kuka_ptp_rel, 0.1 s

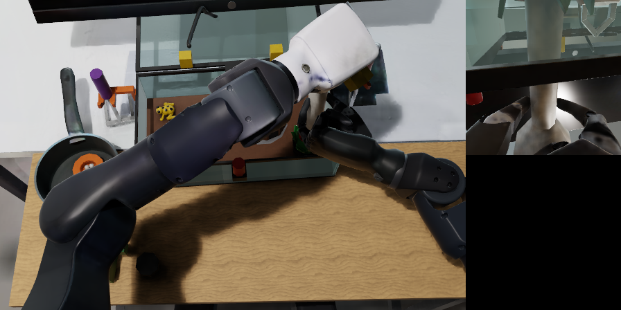R joints -38 -34 32 17 -135 6 -46, 558 -125 159, 97 24 4, -24 97 4, 26, tips 16 94 171, 16 137 186, 0 93 117, -19 97 120, -36 103 117. L joints -77 11 -44 15 53 -4 -34, 540 -148 287, 42 -27 -87, 39 -81 44, 37, tips -4 91 164, -3 147 176, 10 97 112, 24 100 112, 41 104 109. Camera 148 -4 874, 40 2 -91, -2 -100 -4

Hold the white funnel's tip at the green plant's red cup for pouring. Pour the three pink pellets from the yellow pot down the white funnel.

R: GRIP(0.0)
L: PTP_REL {A1 0.29, A2 0.01, A3 0.39, A4 0.63, A5 -1.45, A6 -0.07, A7 0.47}
L: GRIP(0.0)
